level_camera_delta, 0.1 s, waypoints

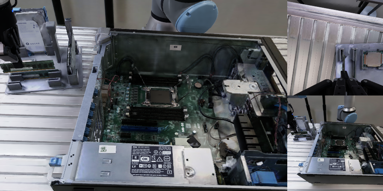R -311 402 478, 0 100 0, -19 0 98, 3. Camera 497, 4 73 69, 100 -5 0

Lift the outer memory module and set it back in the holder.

R501429499500500500497
